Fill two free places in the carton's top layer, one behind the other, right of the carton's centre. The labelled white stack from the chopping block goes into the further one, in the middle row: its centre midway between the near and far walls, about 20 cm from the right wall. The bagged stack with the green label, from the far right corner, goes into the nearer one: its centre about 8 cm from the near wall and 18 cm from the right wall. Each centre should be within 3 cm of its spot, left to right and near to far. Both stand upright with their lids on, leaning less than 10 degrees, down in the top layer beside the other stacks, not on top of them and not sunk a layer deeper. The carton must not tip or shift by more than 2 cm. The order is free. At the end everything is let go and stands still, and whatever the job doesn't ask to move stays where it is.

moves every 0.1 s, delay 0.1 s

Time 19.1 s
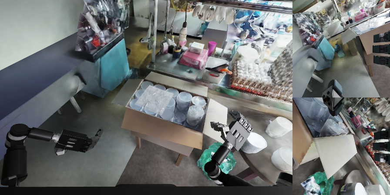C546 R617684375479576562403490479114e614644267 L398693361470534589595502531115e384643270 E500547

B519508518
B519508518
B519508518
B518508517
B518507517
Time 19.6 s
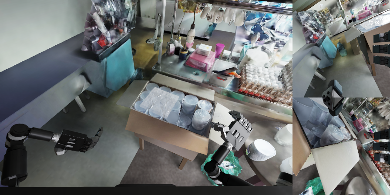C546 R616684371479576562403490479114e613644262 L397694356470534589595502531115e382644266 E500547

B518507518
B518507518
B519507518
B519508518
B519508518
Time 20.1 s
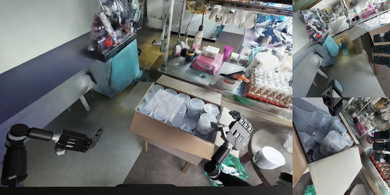C546 R615686375479576562403490479114e613647266 L397696360470534589595502531115e382646269 E500547

B519508518
B518508518
B518507518
B518507517
B518507517
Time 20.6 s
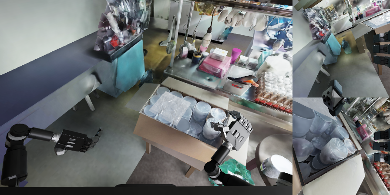C546 R615685373480576562403490480114e612645265 L396694360470534589595502531115e381644269 E500547

B519507517
B519508518
B519508518
B519508518
B519507518
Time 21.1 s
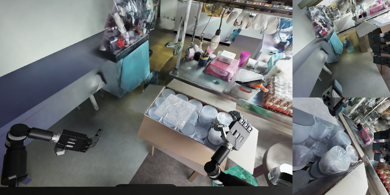C546 R616684374479576562403490480114e614644266 L398694360470534589595502531115e383644269 E500547

B518507518
B518507518
B518507518
B518507518
B519507517
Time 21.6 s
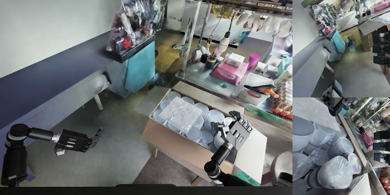C546 R615688370479576562403490479114e612648262 L396697356470534589595502531115e381647266 E500547

B519508518
B519508518
B519508518
B519507518
B518507518
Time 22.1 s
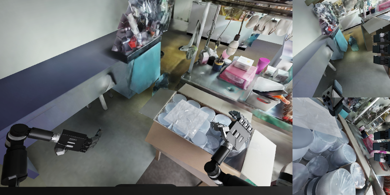C546 R617686373480576562403490480114e614646264 L398695359470534589595502531115e383645269 E500547

B518507517
B518507517
B518507518
B519507518
B519507518
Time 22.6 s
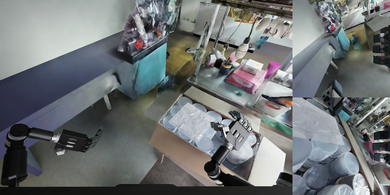C546 R615688374480576562403490480114e612648266 L396697361470534589595502531115e381647270 E500547

B519507518
B519508518
B514506513
B509504509
B505502505
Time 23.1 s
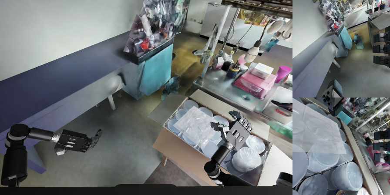C547 R613688372480576562403490480114e610648262 L394697358470534589595502531115e380647267 E500547

hold
hold
hold
hold
R522513493497502499500e508499496
R580543470491506498500e529497484
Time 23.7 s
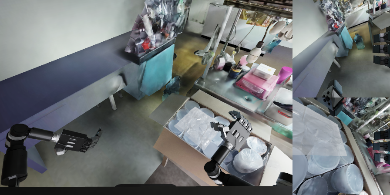C547 R615688370480576562402490480114e612648261 L395697358470534589595502531115e380647267 E500547

R651563437485512496500e553491470
R608539452489509496500e538492479
R625523438490512495500e543486478
R589514456494508498500e530489485
R624499437493512495500e540482481
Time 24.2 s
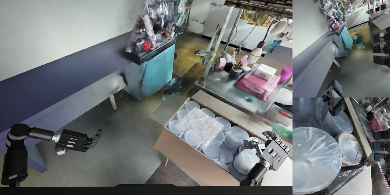C547 R673708344494587549400493499114e631643251 L396697358471534590595502530115e380647267 E500547

R639485425495513495500e546475478
R595484449496510495500e531483488
R546487474498504498500e516490492
R521494489e507495496
R509497496
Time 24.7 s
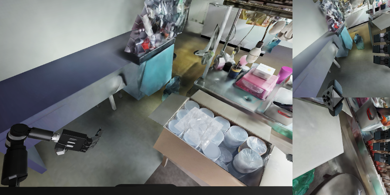C547 R718703322505590544401499514114e645636245 L395697358471533590595502531115e380647267 E500547

hold
hold
hold
R507526464489500501500e499498490
R526569373463502503500e501491463
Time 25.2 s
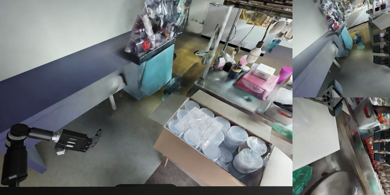C547 R720704319506591541401500514114e646635243 L395697358471533590595502531115e380647267 E500547

R522552395470502503500e502491468
R529535361466504502500e503485461
R521522398475502501500e502489473
R519508412479503500500e502489478
R509504453489502501500e502493487
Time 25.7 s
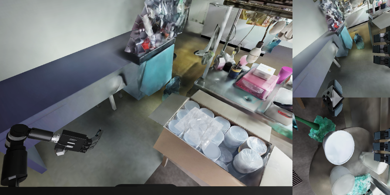C547 R732726259502599487402505518114e646630228 L395697357471534589595502530115e380647267 E500547

R505500483496501500500
hold
hold
hold
hold
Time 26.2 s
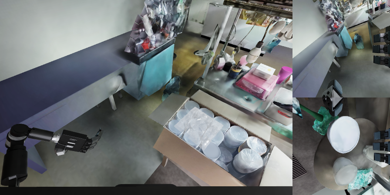C547 R734726251502598481402506519114e646630226 L395697357471534589595502530115e380647267 E500547

hold
R500505501
R500511502500501500500
R497516504
R497515504500501500500
R500514500
R501514497
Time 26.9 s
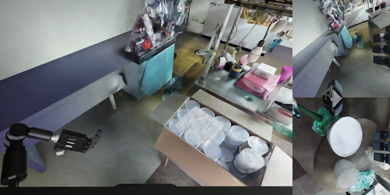C546 R736727256502598481402506520114e643634235 L397694358470535589595502531115e382646268 E500547

R500515497
R500515497 L500497499
R501515497 L500496499
R501511498 L499495500
R500510497 L499495500
